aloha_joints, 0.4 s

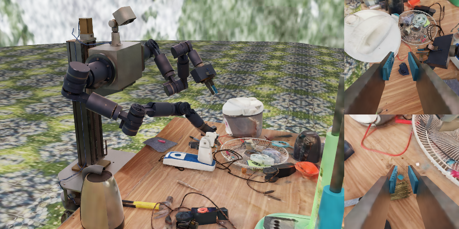R joints 156 -102 -2 49 52 -39 -152, 566 34 25, 45 47 -75, 72 -70 0, 20. L joints -129 -108 134 -117 3 122 -28, 506 185 266, 59 -20 -78, -33 -94 0, 26. Camera 950 -1740 846, -32 88 -34, 94 34 0
[-2.255, -1.881, 2.340, -2.035, 0.061, 2.134, -0.486, 0.28, 2.719, -1.777, -0.030, 0.858, 0.900, -0.683, -2.655, 0.22]

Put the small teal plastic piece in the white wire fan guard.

[-2.255, -1.881, 2.340, -2.035, 0.061, 2.134, -0.486, 0.26, 2.712, -1.779, -0.034, 0.847, 0.902, -0.669, -2.663, 0.22]
